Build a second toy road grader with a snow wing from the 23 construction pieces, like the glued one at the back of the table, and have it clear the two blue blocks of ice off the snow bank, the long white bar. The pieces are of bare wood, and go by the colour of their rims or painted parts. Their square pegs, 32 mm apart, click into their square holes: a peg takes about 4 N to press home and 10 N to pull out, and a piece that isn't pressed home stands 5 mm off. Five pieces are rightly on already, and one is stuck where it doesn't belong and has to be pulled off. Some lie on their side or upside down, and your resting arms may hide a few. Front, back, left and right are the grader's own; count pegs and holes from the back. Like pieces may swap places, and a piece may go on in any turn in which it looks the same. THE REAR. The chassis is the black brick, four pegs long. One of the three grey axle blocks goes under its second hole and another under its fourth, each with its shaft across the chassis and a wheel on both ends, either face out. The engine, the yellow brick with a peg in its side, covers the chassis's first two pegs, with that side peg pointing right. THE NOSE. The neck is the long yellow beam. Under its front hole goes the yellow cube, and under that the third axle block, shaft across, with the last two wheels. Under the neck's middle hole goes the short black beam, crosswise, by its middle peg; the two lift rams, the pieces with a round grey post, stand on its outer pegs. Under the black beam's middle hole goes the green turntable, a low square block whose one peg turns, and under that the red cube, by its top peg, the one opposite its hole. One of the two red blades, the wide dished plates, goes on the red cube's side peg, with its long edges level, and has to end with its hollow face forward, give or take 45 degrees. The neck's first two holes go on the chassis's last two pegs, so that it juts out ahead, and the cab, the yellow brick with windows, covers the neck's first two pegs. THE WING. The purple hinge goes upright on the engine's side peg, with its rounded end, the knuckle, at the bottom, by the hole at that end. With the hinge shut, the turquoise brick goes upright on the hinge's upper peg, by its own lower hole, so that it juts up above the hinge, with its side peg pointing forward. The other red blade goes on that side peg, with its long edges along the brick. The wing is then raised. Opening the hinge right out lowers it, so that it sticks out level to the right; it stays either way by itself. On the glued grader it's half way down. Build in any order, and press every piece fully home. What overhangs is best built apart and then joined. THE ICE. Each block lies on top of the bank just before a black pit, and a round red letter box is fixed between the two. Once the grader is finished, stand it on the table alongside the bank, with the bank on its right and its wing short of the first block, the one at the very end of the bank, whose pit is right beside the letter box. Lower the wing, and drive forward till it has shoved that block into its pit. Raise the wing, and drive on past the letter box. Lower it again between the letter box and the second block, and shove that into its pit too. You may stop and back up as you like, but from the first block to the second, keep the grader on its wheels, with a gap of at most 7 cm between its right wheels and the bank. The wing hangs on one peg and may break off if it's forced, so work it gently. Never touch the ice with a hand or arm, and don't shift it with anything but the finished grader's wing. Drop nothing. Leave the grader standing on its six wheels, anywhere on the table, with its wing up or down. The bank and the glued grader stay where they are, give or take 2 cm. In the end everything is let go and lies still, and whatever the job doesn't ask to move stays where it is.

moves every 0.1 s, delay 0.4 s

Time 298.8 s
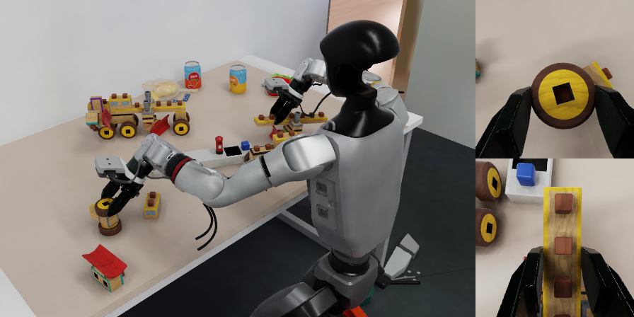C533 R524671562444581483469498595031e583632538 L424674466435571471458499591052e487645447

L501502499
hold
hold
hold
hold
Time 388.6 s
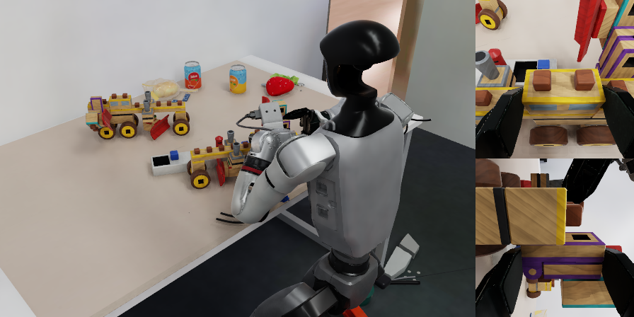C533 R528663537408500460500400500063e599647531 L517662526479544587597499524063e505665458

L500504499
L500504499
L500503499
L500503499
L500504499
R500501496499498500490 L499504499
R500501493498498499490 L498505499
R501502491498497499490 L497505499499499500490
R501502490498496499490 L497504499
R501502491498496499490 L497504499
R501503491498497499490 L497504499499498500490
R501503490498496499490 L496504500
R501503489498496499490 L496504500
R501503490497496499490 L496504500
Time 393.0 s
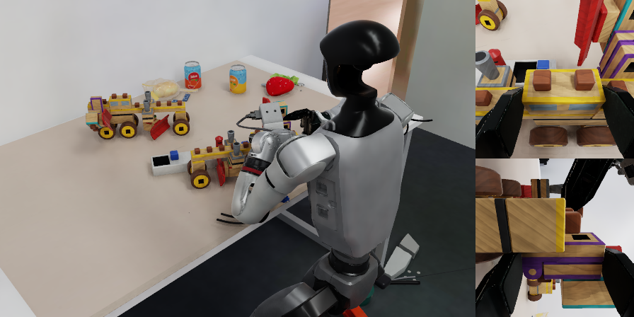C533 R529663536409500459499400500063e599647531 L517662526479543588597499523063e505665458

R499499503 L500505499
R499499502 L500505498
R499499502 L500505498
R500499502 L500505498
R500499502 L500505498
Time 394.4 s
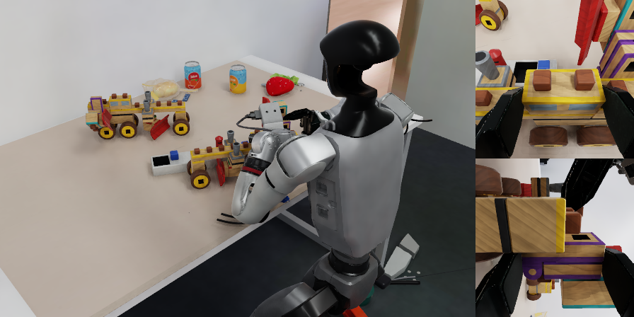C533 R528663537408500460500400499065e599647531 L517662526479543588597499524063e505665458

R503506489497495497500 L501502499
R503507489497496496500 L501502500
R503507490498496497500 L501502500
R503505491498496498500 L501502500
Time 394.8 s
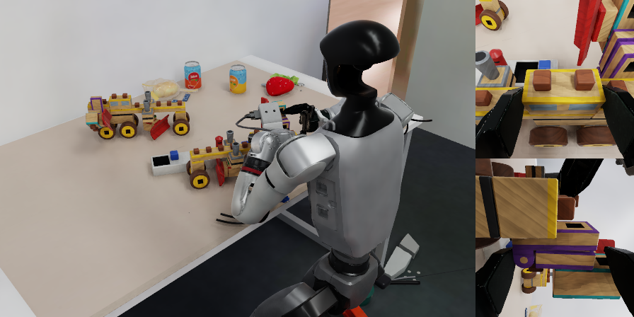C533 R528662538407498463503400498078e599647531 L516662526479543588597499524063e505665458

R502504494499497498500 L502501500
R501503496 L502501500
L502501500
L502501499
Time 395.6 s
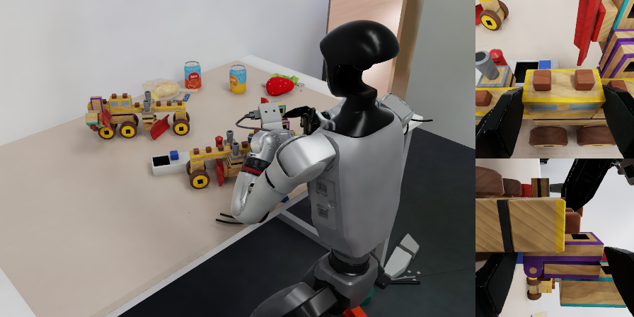C533 R529663536409501459499400500078e600647531 L516662526479543588597499524063e505665458

R530500514
R528497513
R517498509
R508500505
R502501502
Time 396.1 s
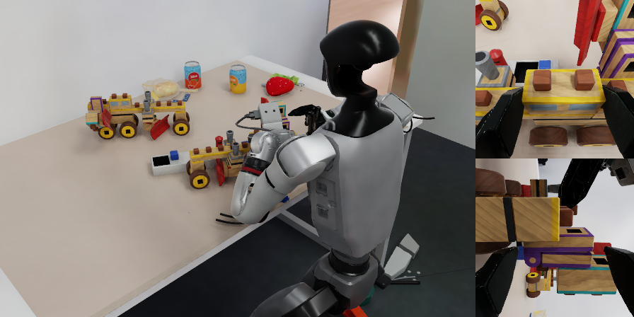C533 R534663538409500458500400500078e601646531 L516662526479543588597499524063e505665458

R502501502
R502501502
R501501502
R501501502
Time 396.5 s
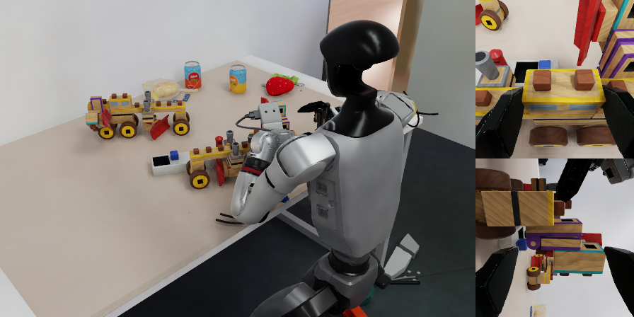C533 R539662540409500458500400500078e602643531 L516662526479543588597499524063e505665458

hold
hold
hold
hold
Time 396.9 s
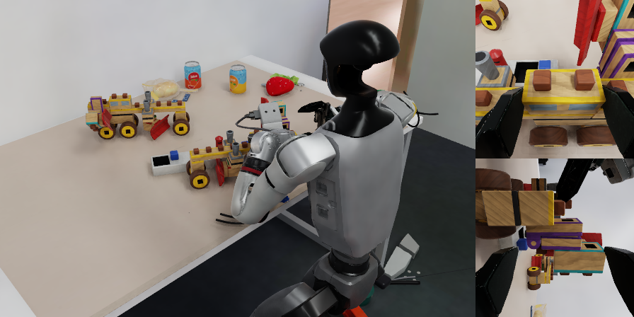C533 R539662540409500459500400500078e603643531 L516662526479543588597499524063e505665458

R500487500
R501475500
R500460498
R498455496498499502500
R498452496498499503500
R498453496497499503500
R498460496497499502500e502473501
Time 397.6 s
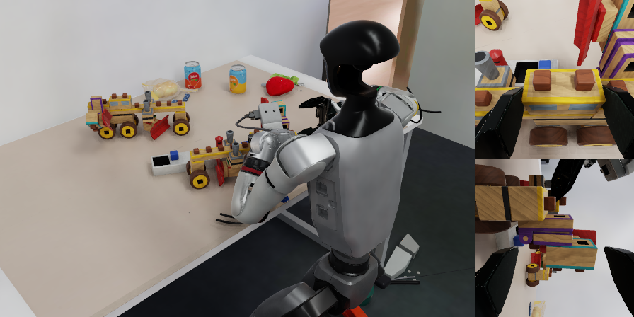C533 R540658541408503460497400499078e604640531 L516662526479543588597499524063e505665458

R499465497497499502500e501475501
R500477497496499500500
R501485498496499499500
R500492499497500499500
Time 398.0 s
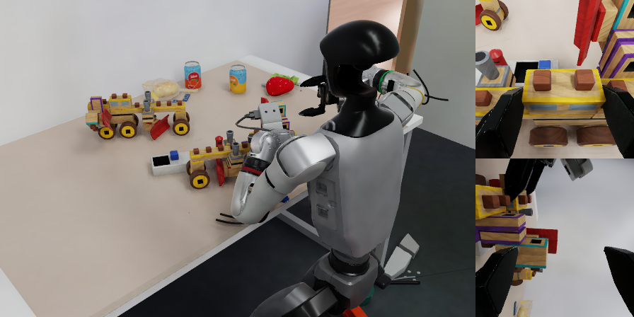C533 R539641541408502460499400498078e606632532 L516662526479543588597499524063e505665458

R500496500
hold
hold
hold
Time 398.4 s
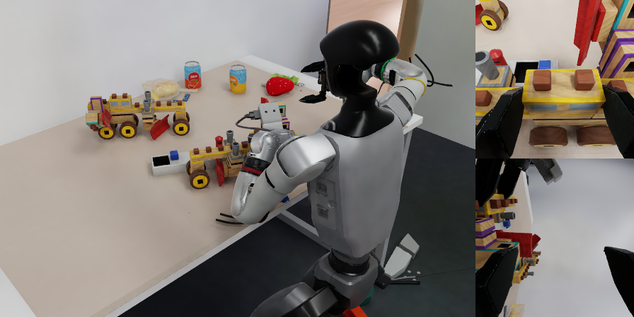C533 R539633540409501458499400499078e606625532 L516662526479543588597499524063e505665458

hold
R499499500e500501500
R497497501500501502500e500501500
R495494503501502504500e500501500
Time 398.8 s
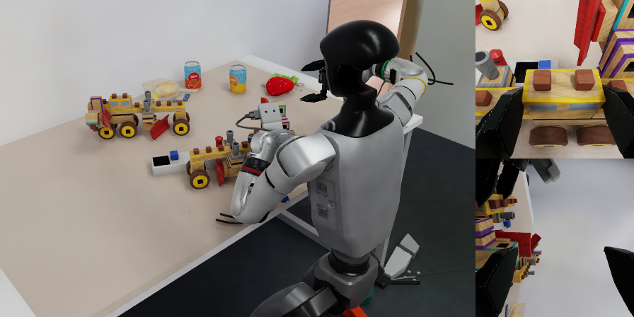C533 R540632540409502459498400500078e607625532 L516662526479543588597499524063e505665458

R491490505502504506500e500501500
R489486506502506507500e501502500
R486482508502507508500e501502499
R485478510502509509500e501502499
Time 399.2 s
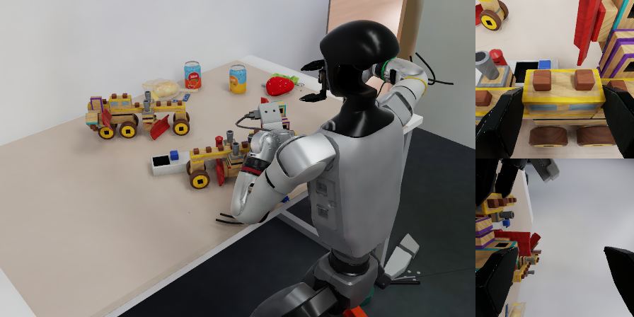C533 R539632541409501460499400500078e607625532 L516662526479543588597499524063e505665458

R485474512502511510500e501501499
R485472514500512511500e502502499
R486469516498514510500e502501499
R487469518496515510500e502502499
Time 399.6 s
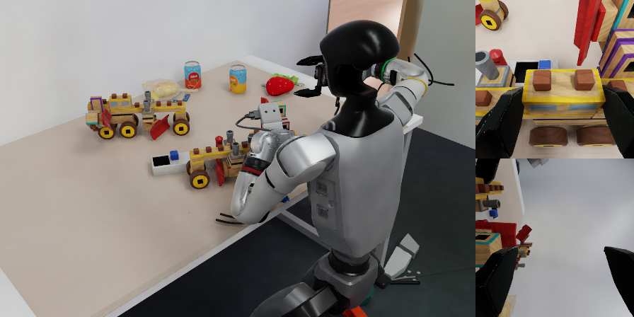C533 R535628543406495466506400498078e607625532 L516662526479543588597499524063e505665458

R489470519493515508500e502502499
R491471521490515507500e502502499
R493475520487515506500e502502499
R494481519484514504500e502502499
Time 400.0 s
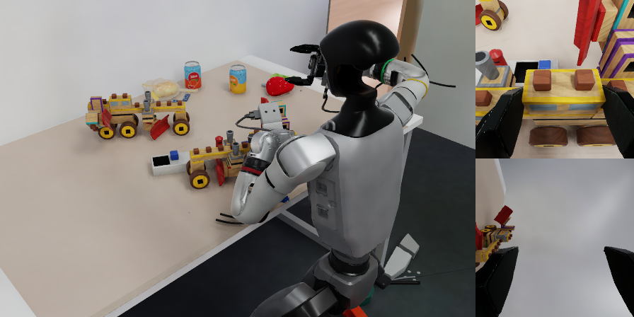C533 R530620548403485481516401497078e608626531 L516662526479543588597499524063e505665458

R496486517482513501500e502502499
R497492515480511499500e502502498
R498500512478509497500e503502498
R498507507476507494500e502502498
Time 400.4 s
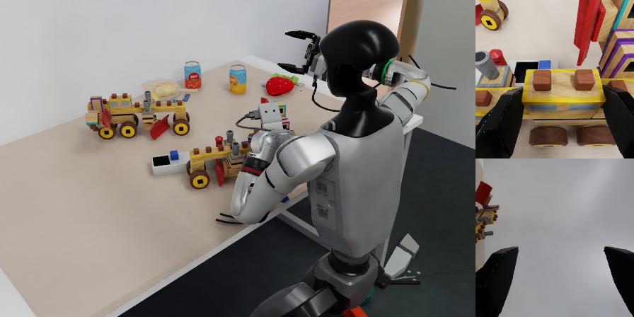C533 R527612555402478502522403506078e609626531 L516662526479543588597499524063e505665458

R498514502475506491500e503502498
R498519495475504490500e503502498
R499524489475501488500e503502498
R500527484476499487500e503502498
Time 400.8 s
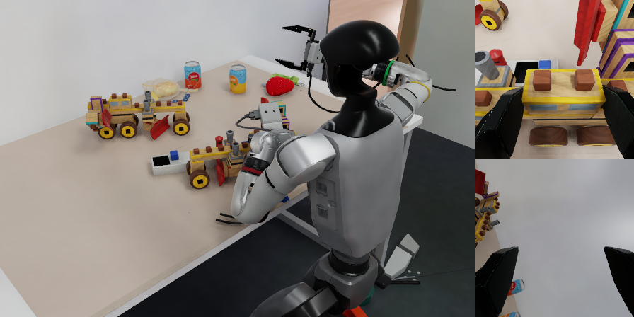C533 R526612561403485520520406528078e610627530 L516662526479543588597499524063e505665458

R502529480477498486500e503502498
R504530476479497485500e503502498
R506530473480496485500e502502498
R507528472482496485500e502502499
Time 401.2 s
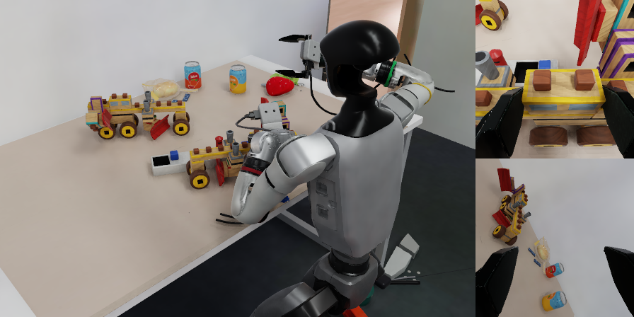C533 R525621559404507526509418556078e611627529 L516662526479543588597499524063e505665458

R508526472484496486500e502502499
R509523474487496487500e502501499
R509520478489496489500e502501499
R508515482492497491500e501501499
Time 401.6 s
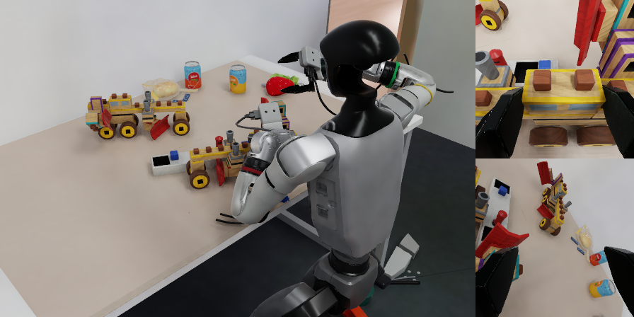C533 R527633550406531516492436576078e612628528 L516662526479543588597499524063e505665458

R507511487494498493500e501501499
R505506493497499496500e501501500
R502502498e500501500
hold
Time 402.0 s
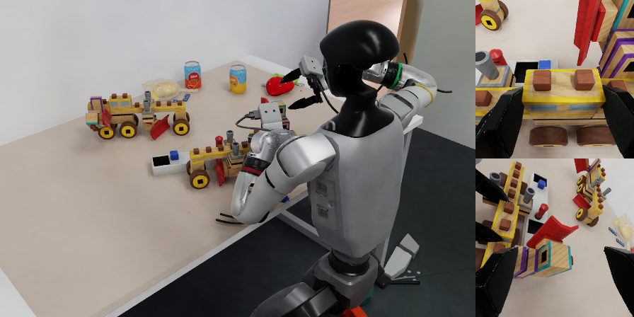C533 R530641540412547504479452585078e613628528 L516662526479543588597499524063e505665458

R500498502
R500498503
R500498503
R500499502
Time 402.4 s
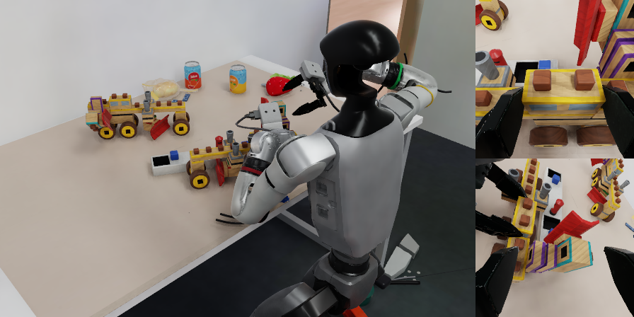C533 R531644537415552500474458587078e613628528 L516662526479543588597499524063e505665458

R500499502
hold
hold
hold
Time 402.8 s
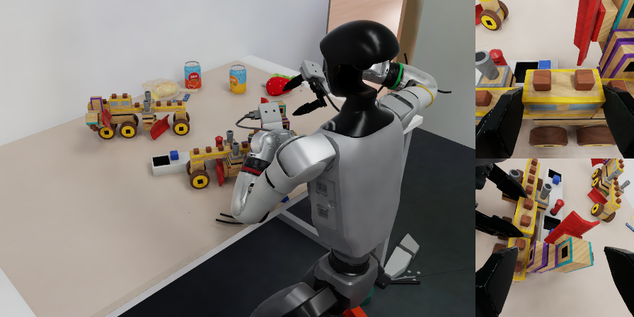C533 R531644537415552500475458587078e613628528 L516662526479543588597499524063e505665458

R496505500500500500460
R492509500500500499460
R492512500500500499460
R495514501499500498460
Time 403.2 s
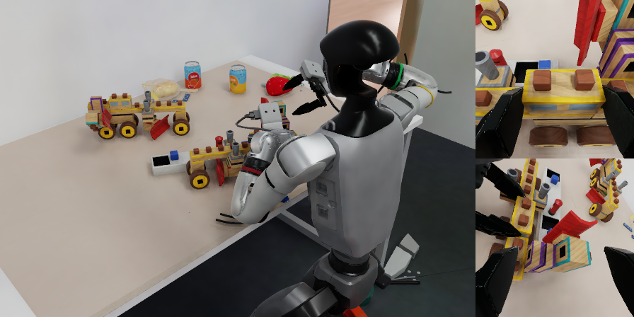C533 R531643537414552501475457587078e613628528 L516662526479543588597499524063e505665458

R498510501499501498467
R499504500500500499484
R500502501
R500502501
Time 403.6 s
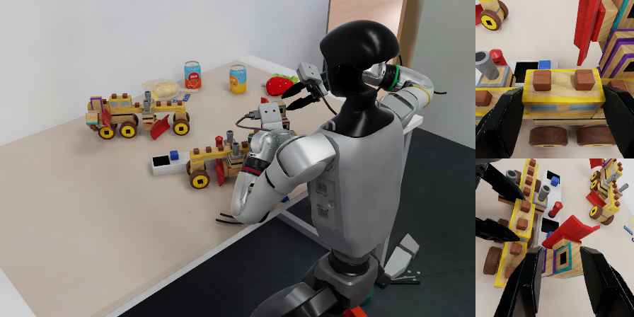C533 R529645537414551500475457586025e611630529 L516662526479543588597499524063e505665458

R500502500
hold
hold
hold
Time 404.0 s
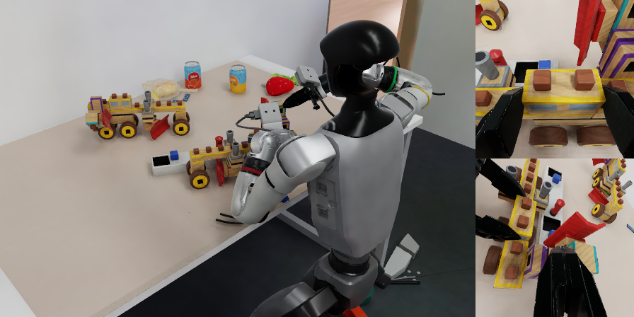C533 R528647537415552500474457587000e611630529 L516662526479543588597499524063e505665458

hold
R495507501
R491515501
R490517503500502500500
R492515503
R496508502
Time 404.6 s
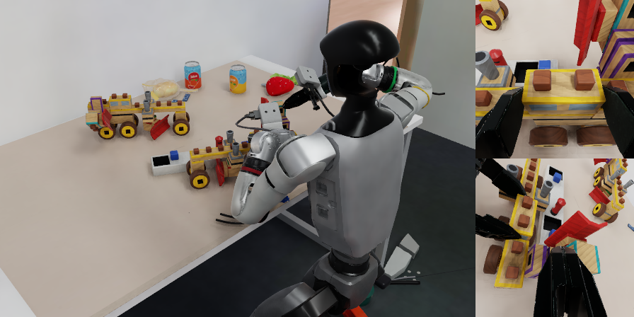C533 R528647537415552500474457586000e610631530 L516662526479543588597499524063e505665458

R499504502
R500501504
R499500506
R497502515
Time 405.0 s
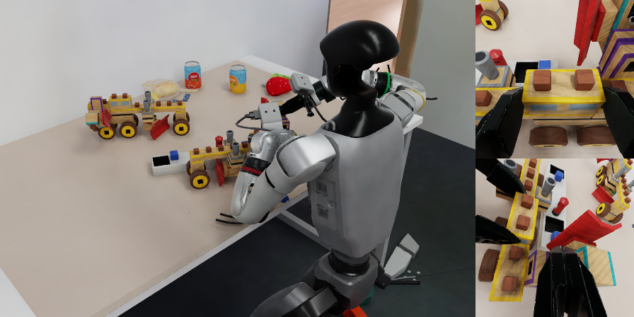C533 R525652537415552500474458587000e608634531 L516662526479543588597499524063e505665458

R494503522
R493506528
R494509529
R495513526
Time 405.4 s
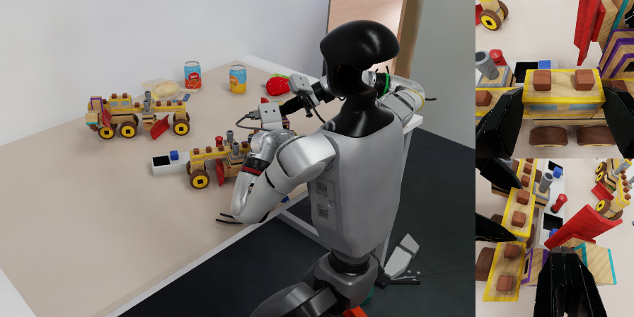C533 R525653539415553501475458587000e607635531 L516662526479543588597499524063e505665458

R495515523
R496516519
R497516516
R497515513
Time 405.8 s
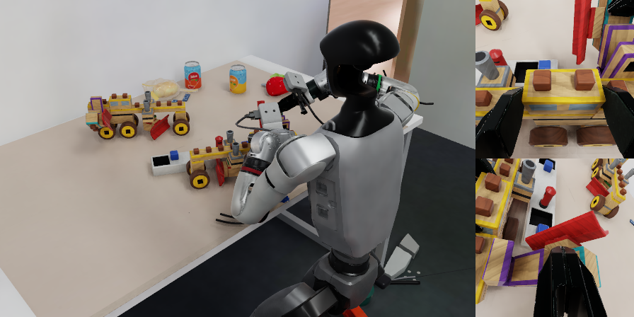C533 R522655547415552500475458587000e604637532 L516662526479543588597499524063e505665458

R498515510
R498514507
R499513505
R499512503
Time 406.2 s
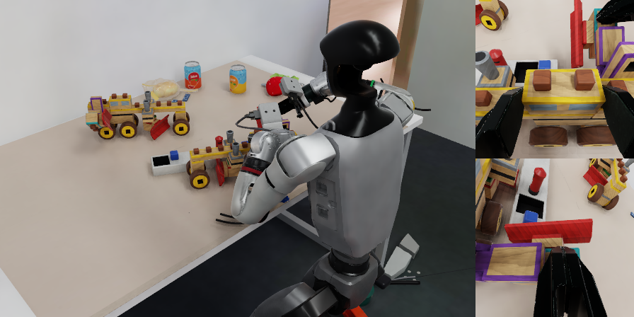C533 R521662554415553501475458587000e601640533 L516662526479543588597499524063e505665458

R499510501
R499508500
R499506500
R499504500
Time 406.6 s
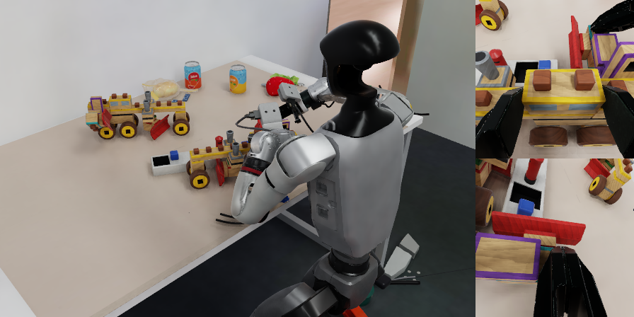C533 R520667557415553501475458587000e599643533 L516662526479543588597499524063e505665458

R499503500
hold
hold
R500494499
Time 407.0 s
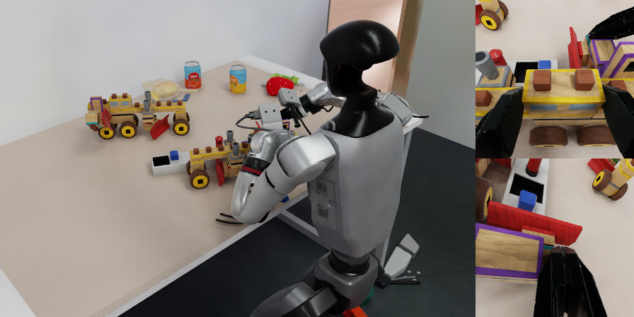C533 R520671557415553501475458587000e599645532 L516662526479543588597499524063e505665458

R500488498
R500488498
R499490498
R498492499
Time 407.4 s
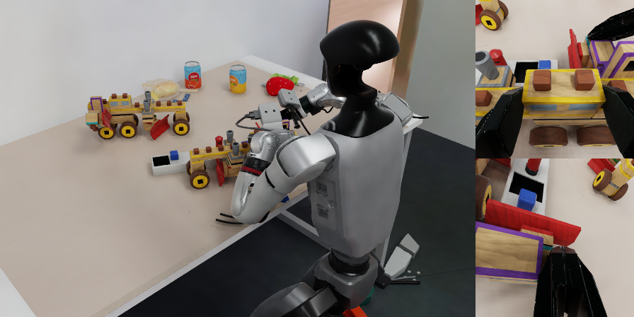C533 R520671557415553501475457587000e599645532 L516662526479543588597499524063e505665458

R498492499
R498493499
R498493499
R499494500
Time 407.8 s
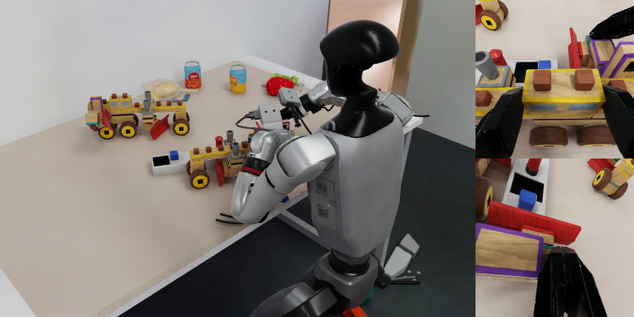C533 R521670557416554502475458587000e599644532 L516662526479543588597499524063e505665458

R499496500
hold
hold
hold
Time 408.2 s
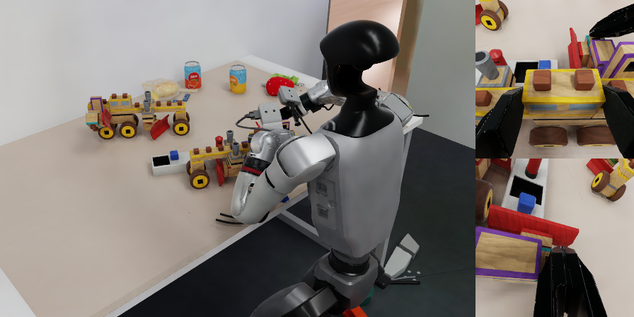C533 R520669557415553502475458587000e599644532 L516662526479543588597499524063e505665458

hold
L495501498500499500490
L488501496
L484501495
L482502494500498500490
L483502495
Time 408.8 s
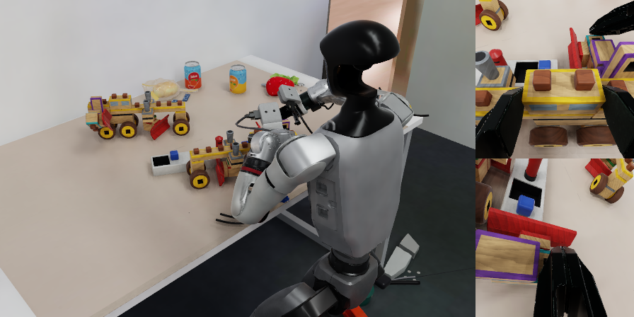C533 R520668557415553501475457587000e599644533 L516662526479543588597499524063e505665457

L482502495
L481502495
L481501495
L483501495
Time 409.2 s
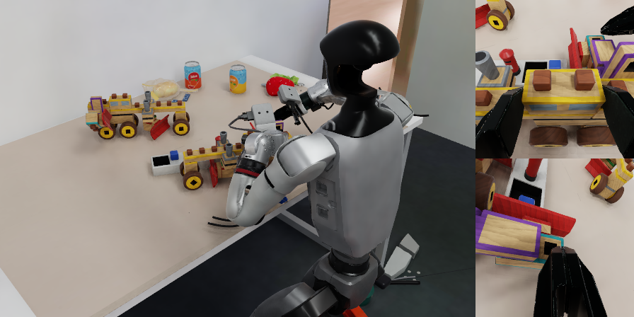C533 R520668557415553501475457587000e599644533 L511662525479543588597499524063e502664454

L485501496
L488501497
L490501498
L492501498
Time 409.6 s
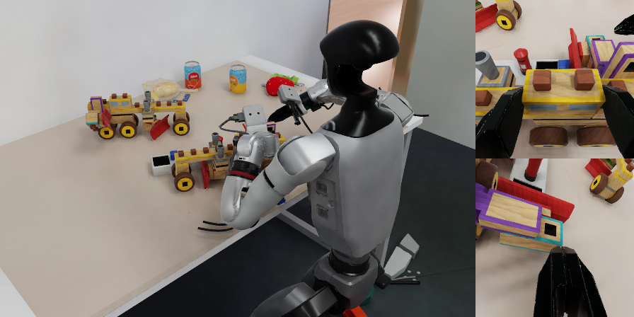C533 R520668557415553501475457587000e599644533 L506662523479543588597499524063e500663450

L495501499
L496501499
L497501499
L497501499
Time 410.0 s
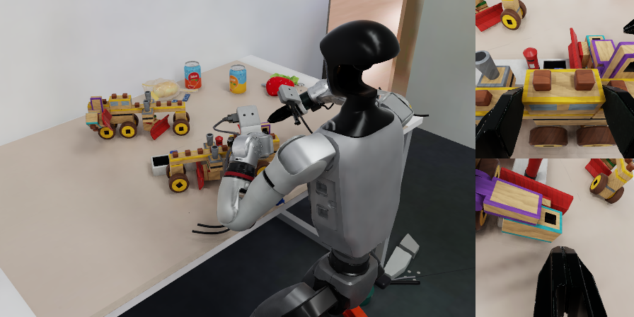C533 R520668557415553501475457587000e599644533 L503662522479543588597499524063e498662448

L497501499
L497501500
L497501500
L497501500
L497501499
L497501499
L497501500
L497501500
R506492500499500501500 L497501500
R511483499497501501500 L497501500
R505503495486504506500 L497501500
R495528492476507512500 L497501499
R490542494472509515500 L497501499
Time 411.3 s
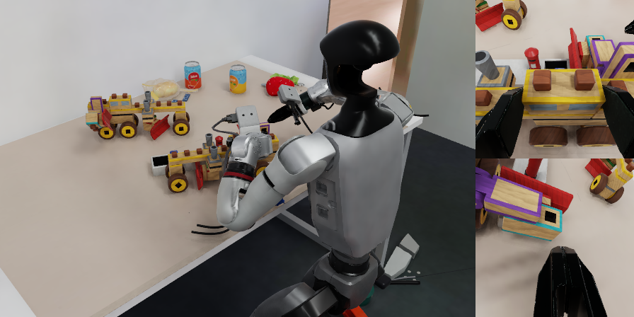C533 R520668557415553501475457587000e599644532 L503662522479543588597499524063e498662448

R492540498474510514500 L497501500
R494533500478509511500 L497501500
R495529499482507509500 L497501500
R494521499490504505500 L497501500
